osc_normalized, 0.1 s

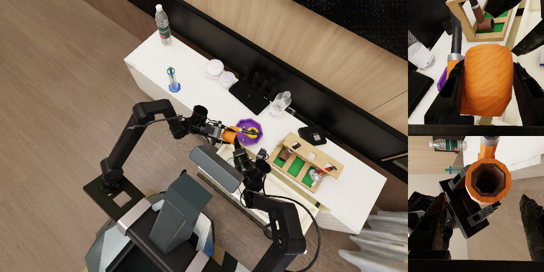R 396 7 315, 57 77 -28, -7 -30 -95, 70. L 418 45 298, 44 -87 -22, -87 -35 -34, 50. Camera 120 -45 1140, 25 21 -94, 64 -77 0

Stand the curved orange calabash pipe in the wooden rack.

[0.000, 0.000, 0.000, 0.000, 0.000, 0.000, -0.43, 0.000, 0.000, 0.000, 0.000, 0.000, 0.000, 0.83]
